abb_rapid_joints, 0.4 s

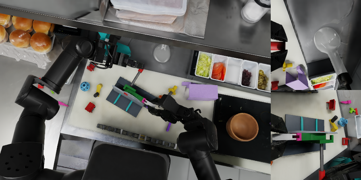R joints 3 -26 25 -127 20 50 59, 342 -37 104, 21 65 -73, 95 -31 0, 15. L joints -46 26 -38 -63 81 67 -3, 515 45 99, 17 -71 -68, -22 -70 68, 20. Camera 153 -9 1110, 23 6 -97, 23 -97 0
T_ROB_R: MoveAbsJ [3.4,-25.7,25.3,-126.9,19.9,49.7,59.2], vmax, fine, tool0;
T_ROB_R: g_MoveTo 15.0;
T_ROB_L: MoveAbsJ [-45.6,26.3,-37.8,-63.2,81.1,66.9,-3.3], vmax, fine, tool0;
T_ROB_L: g_MoveTo 20.0;

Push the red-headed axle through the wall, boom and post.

T_ROB_R: g_MoveTo 0.0;
T_ROB_L: MoveAbsJ [-44.7,26.8,-37.4,-64.4,81.9,67.2,-2.6], vmax, fine, tool0;
T_ROB_L: g_MoveTo 5.4;
